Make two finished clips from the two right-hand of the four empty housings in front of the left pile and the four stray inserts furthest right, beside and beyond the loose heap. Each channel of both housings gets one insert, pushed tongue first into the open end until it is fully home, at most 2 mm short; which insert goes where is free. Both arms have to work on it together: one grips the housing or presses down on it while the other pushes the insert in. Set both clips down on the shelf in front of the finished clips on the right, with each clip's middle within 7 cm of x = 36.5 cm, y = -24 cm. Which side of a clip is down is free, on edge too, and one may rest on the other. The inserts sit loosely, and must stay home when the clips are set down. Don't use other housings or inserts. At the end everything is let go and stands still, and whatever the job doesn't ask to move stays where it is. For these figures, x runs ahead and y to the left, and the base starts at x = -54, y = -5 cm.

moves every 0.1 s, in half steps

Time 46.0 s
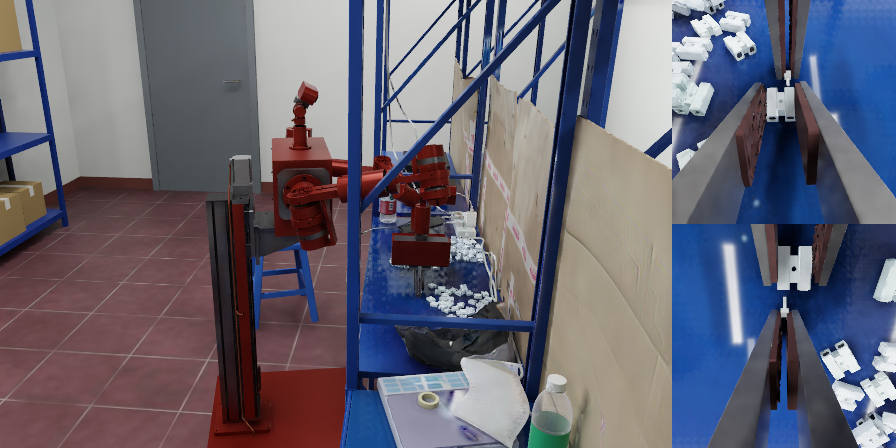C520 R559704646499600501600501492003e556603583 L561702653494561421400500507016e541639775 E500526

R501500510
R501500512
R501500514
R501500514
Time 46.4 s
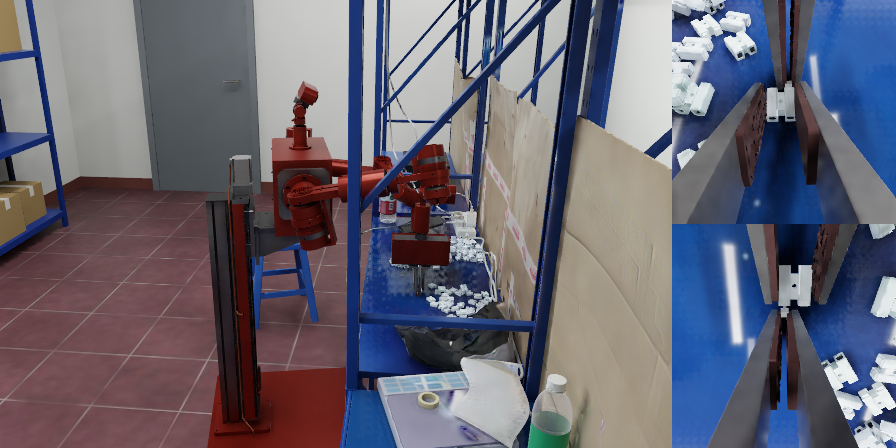C520 R559704648499600500600501492003e557603585 L561702653494561421400500507016e541639775 E500526

R499498508
hold
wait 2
R502500500500502500514
R500500500500502500507
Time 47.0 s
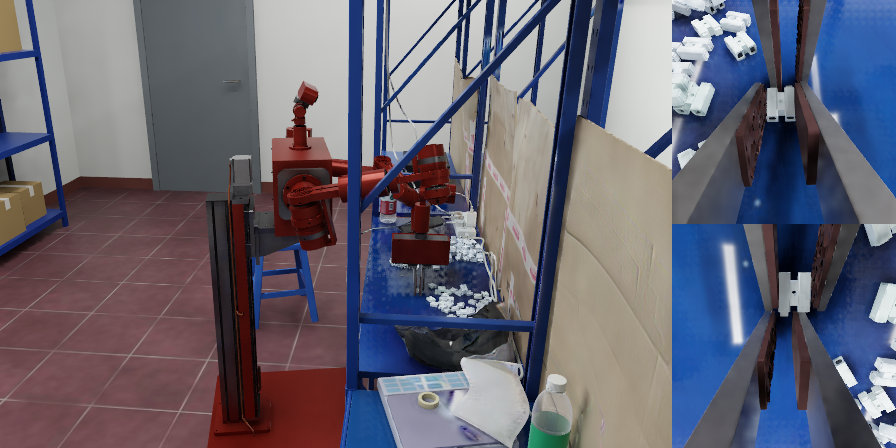C520 R559704648499600500600501491010e557603586 L561702653494561421400500507016e541639775 E500526

hold
hold
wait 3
R501500494
R501498490
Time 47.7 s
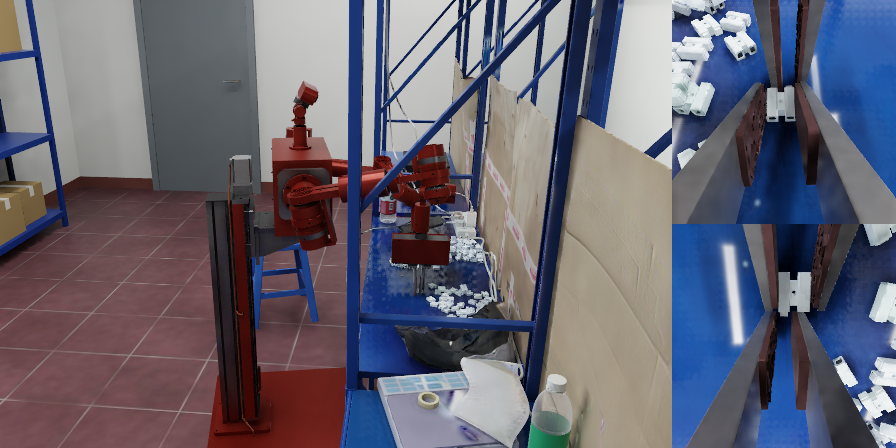C520 R559704648499600500600501491009e557603586 L561702653494561421400500507016e541639775 E500526

R499498490
R499500490
R507500493
R512500497
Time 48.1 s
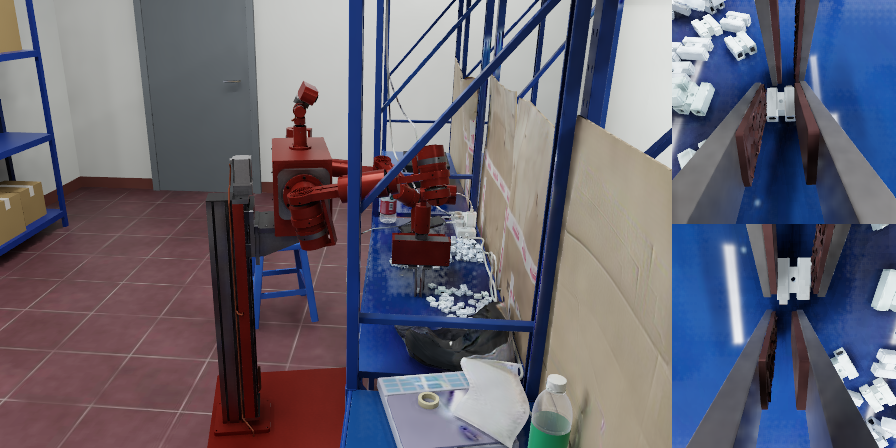C520 R559704647499600500600501491009e557603584 L561702653494561421400500507016e541639775 E500526

R508500505
R503498512
R501500512
R501500510
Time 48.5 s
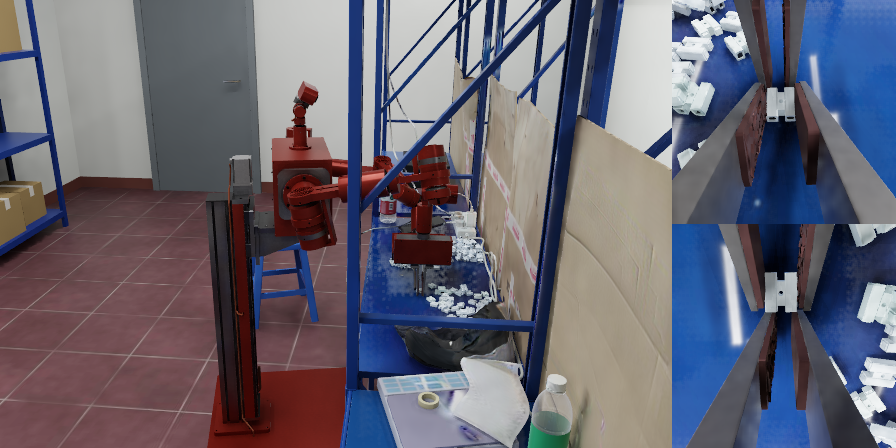C520 R561704648500600500600500491009e557603586 L561702653494561421400500507016e541639775 E500526

R499500506
hold
R497498486
R499498472
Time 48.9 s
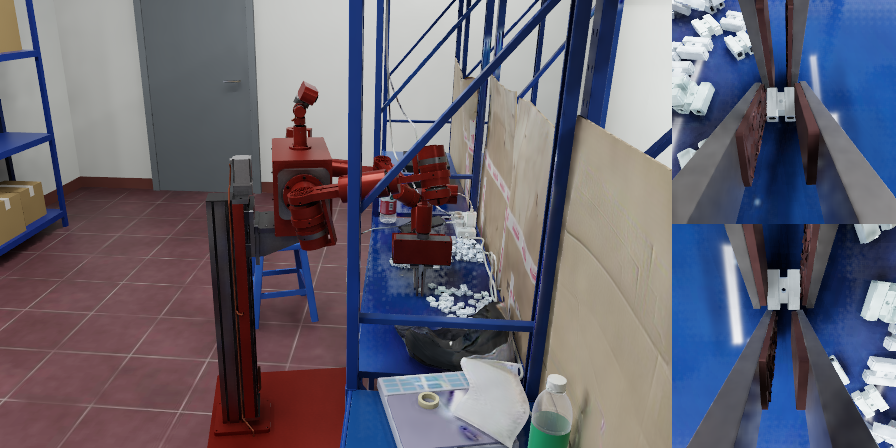C520 R560704647499600500600501491009e557603585 L561702654494561421400500507016e541639775 E500526

R500500482
R500500496
hold
hold
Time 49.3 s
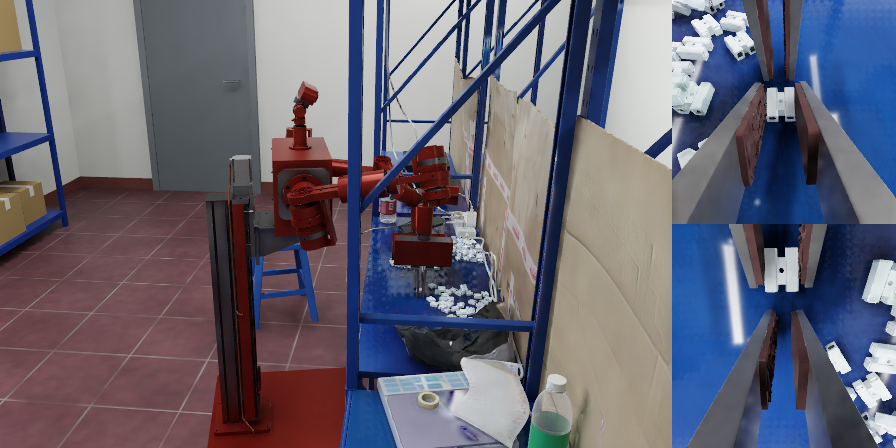C520 R560704646499600500600501490009e556603583 L561702654494561421400500507016e541639775 E500526

L500500500500500500514
L500500500500500500513
L500498500500500500505
hold
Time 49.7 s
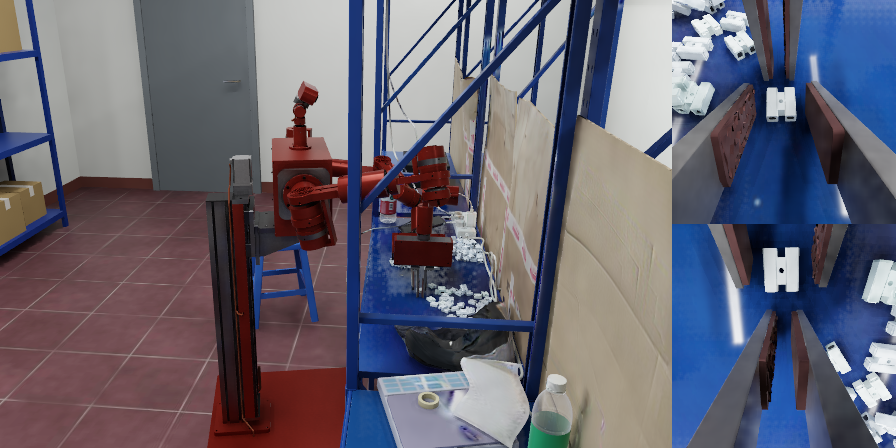C520 R560704646499600500600501490009e556603583 L561702654494561421400500507029e541639775 E500526

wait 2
R498488498
R498478496
R501472506500520500500 L501492510
R502468516500540500500 L502486522
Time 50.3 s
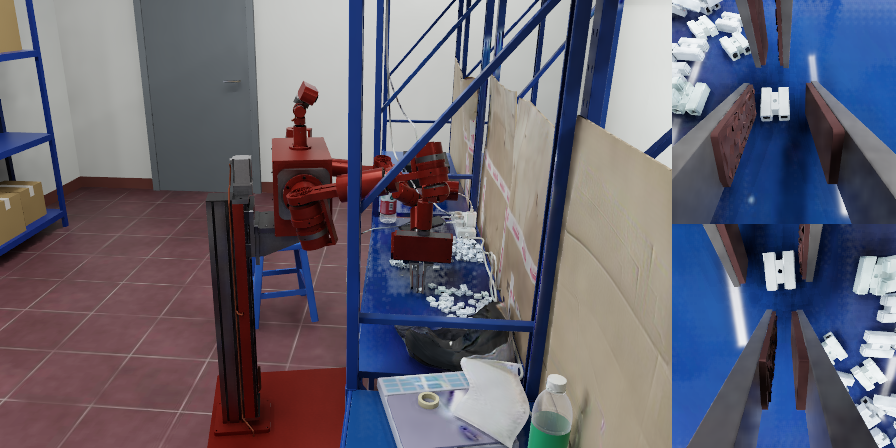C520 R560700646499600501598501480009e555601584 L560701655494561421400500508029e541637777 E500526

R503478534500564500506 L510478559510500499500
R505492549500586500506 L515472590520500498500
R505498553500592500500 L524474617533500495500
R503498553500592500500 L527482635543502496500
